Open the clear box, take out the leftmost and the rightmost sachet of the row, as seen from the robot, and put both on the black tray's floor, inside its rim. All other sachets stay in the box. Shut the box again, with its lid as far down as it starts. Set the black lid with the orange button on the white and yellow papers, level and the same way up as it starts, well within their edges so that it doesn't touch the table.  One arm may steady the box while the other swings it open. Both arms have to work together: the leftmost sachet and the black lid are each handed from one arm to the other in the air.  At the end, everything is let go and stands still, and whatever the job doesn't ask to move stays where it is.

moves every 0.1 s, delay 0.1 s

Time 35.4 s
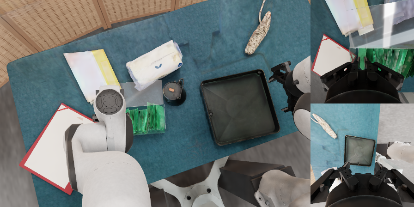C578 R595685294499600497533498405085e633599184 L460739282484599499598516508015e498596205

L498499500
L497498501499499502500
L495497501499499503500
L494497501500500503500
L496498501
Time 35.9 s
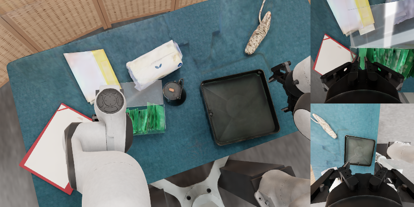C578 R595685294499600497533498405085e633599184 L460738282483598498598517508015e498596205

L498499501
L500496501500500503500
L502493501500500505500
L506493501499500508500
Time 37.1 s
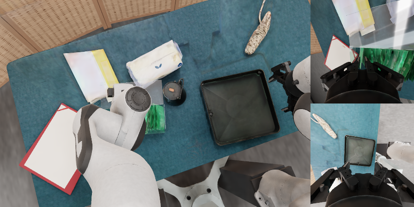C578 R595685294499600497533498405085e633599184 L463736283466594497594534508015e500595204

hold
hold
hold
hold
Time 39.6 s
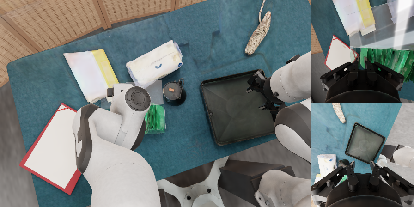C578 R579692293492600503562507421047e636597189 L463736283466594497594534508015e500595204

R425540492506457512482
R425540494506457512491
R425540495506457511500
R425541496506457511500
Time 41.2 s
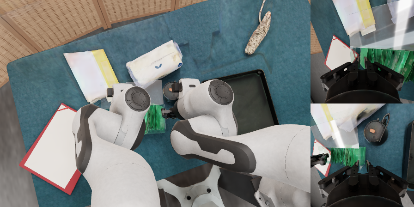C578 R517732286468595496594533507024e598596232 L462736283466594497594534508015e500595204

R491500503
R492499502
R494500501
R495501500
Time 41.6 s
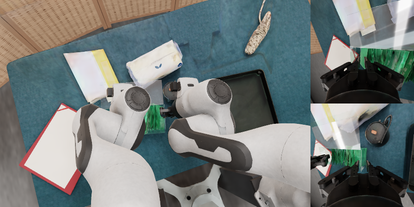C578 R515732287467594497594533507024e596596233 L462736283466594497594534508015e500595204

R497502500
R499502500
hold
hold
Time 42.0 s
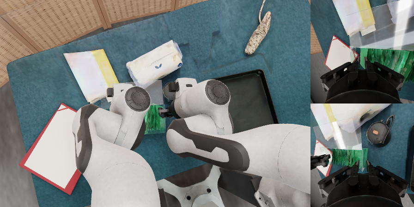C578 R514733287466594497594534508024e595597233 L463736283466594497594534508015e500595204

hold
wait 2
R502503500
R504508500
R502512500
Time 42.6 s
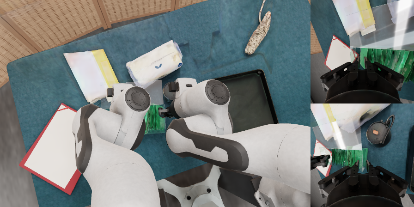C578 R514733287466594497594534508024e595597233 L463736283466594497594534508015e500595204

R500516500
R497518500
R495518500
R495513502
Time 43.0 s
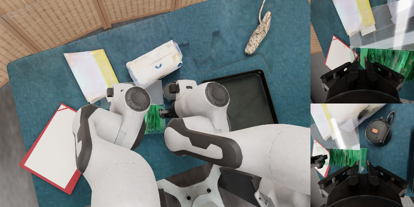C578 R514737286466594497594534508024e592598234 L463736283466594497594534508015e500595204

R497508503
R501504504 L503500500
R506501505 L505501500
R509500504 L506501501
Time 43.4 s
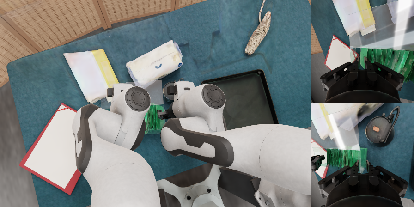C578 R514740286467594497594534508024e590599235 L463736283466594497594534508015e500595204

R511500504 L507501501
R513500502 L508501501500500500500
R515499501 L508501501
R517499500 L509501500
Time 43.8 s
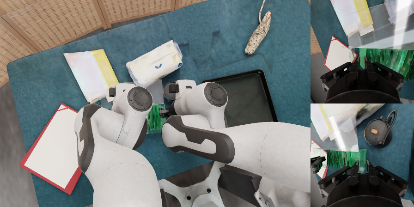C578 R515740288466594498594534508024e590599235 L464736283466594497594534507015e500595204

R519499499 L509501500
R516498498 L507501500
R513497497 L505500500
R511496496 L504500500
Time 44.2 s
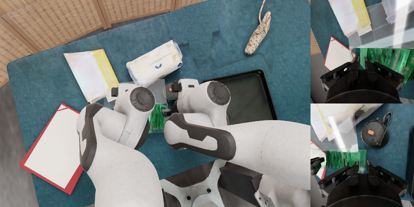C578 R517741289467594498594534508024e590599236 L466736283466594498594534506015e500595204

R509495495 L504500500
R509495495 L504500500
R508495496 L503500500
R506496497
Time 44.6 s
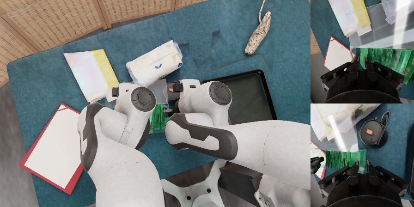C578 R519740288467594497594533508024e591599236 L467736283466594498594534507015e500595204

R503497498
R500498499 L499500499
L498500498
R498501500 L498500498
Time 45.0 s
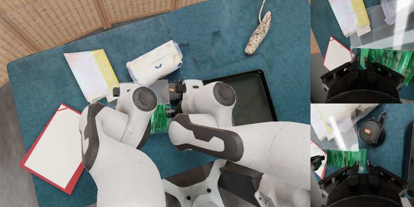C578 R520739288466594497594534508024e593598235 L467737284466594498594534508015e501595204

R498501501 L498499499
R498501501
R498501501
R498501501
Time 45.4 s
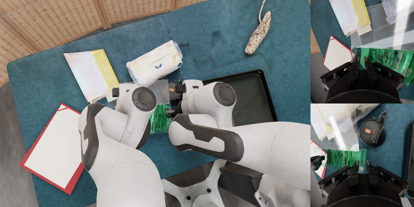C578 R520739288466594497594534508024e593598235 L467737283466594497594534508015e500595204

R498501501
R498501501
R498501501
R498501501
R498502501
R499502501
R499502501
R500502501
R500502501
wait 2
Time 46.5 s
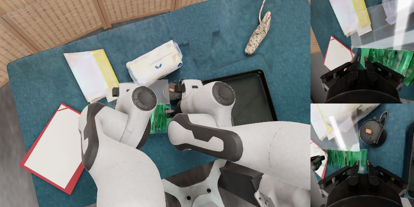C578 R520739288466594497594534508024e593598235 L467736283466594497594534508015e501595204

hold
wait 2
L500503500500502500507
L501505500500502500507
L501505500500502500505
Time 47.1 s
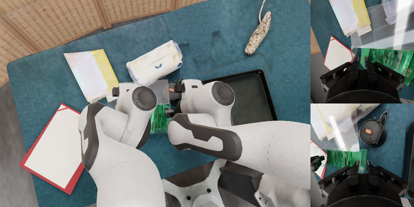C578 R520740288466594497594534508024e593598235 L467736283466594497594534507019e501595204

L501505500
L500507500
L500509500
L500511500
L500513501
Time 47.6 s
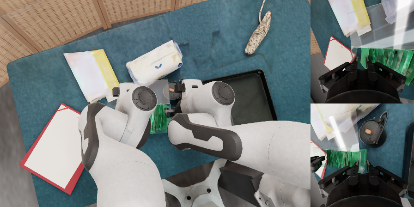C578 R520740288466594497594534508024e593598235 L467737283466594497594534506022e501596204

L500511501
L501510503
L499506503
L497504503
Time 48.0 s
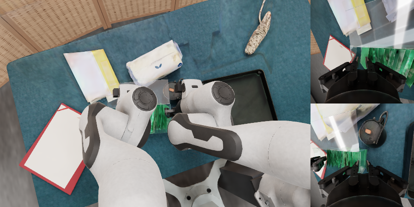C578 R520740288466594497594534508024e593598235 L467738282466594496594535506022e501596206

L495502503
L493501503
L492500503
L491499503
L491498503
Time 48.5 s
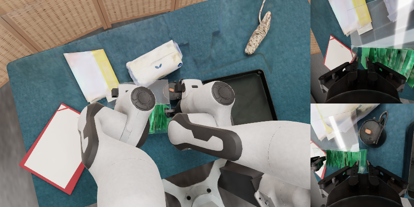C578 R520740288466594497594534508024e593598235 L465738282465594496594535506022e501596206

L490498503
L490498502
L491497502
L491497501
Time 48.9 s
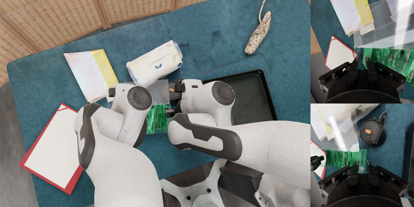C578 R520740288466594497594534508024e593598235 L463737283465594496593535506022e500596206

L491497501
L491497501
L491497501
L491498501
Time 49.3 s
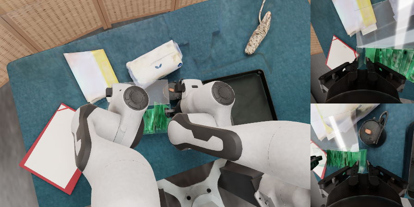C578 R520740288466594497594534508024e593598235 L461737283465594496593535506022e500596205

L491498501
L493499501
L496499502
L498499502
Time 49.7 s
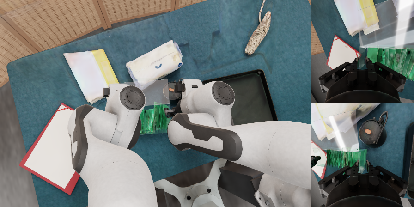C578 R520740288466594497594534508024e593598235 L458736282465594495593535506022e499596205

L499499503
L499500502
L499500502
hold
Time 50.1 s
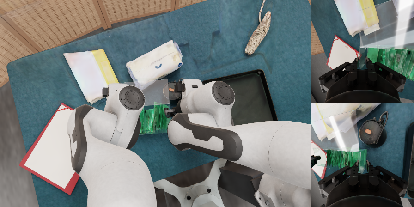C578 R520739288466594497594534508024e593598235 L458736283465594496594535506022e499596205

hold
hold
L502501498
L502501498
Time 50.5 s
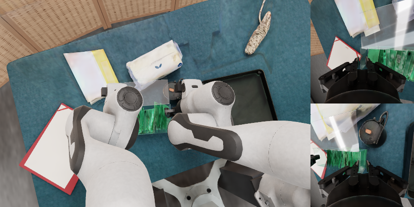C578 R520739288466594497594534508024e593598235 L457736283466594498594534506022e499596205

L502501498
L502500499
hold
hold
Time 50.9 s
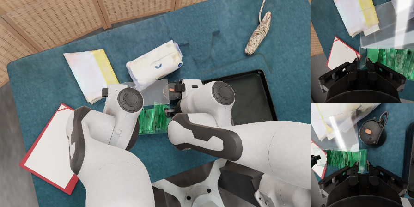C578 R520739288466594497594534508024e593598235 L458736283466594498594534505022e499596205

hold
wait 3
L498499500500499500492
L497499500500499500492
L497499500500499500494
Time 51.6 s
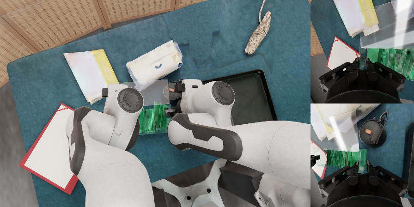C578 R520739288466594497594534508024e593598235 L458736283466594498594534505020e499596204

L498499500
L498501500
L498504501
R499503499 L497506500
R498506499500501500500 L497509501
R496508499500501500508 L497509501
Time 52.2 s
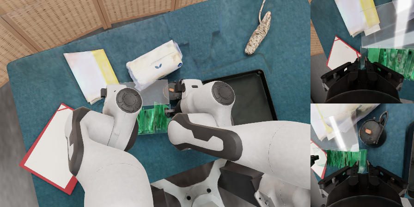C578 R520739288466594497594534508024e593598235 L457736282466594498594534506014e498596204

R495510499500501501508 L497508501
R494511499500501501513 L498507502
R494512500500501501508 L498506502
R493512503501500500505 L498506503
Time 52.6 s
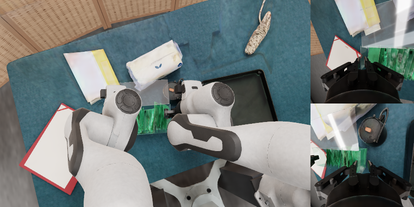C578 R519740287466594496594534506037e592598235 L457736282466594498594534506014e498596205

R493512505 L498506503
R491512506502500501507 L498506502
R490512507502500501507 L498504502
R489512507502500501510 L497502503
